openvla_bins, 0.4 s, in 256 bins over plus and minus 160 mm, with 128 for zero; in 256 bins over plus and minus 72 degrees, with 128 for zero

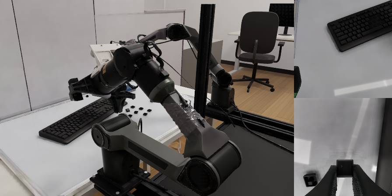R -126 49 1065, 0 94 34, -90 -15 42, 16. L -153 -18 670, -56 29 78, 76 -19 62, 100. Camera 480, 0 -93 -36

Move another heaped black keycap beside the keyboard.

128 137 130 128 125 128 27 128 128 128 128 128 128 255
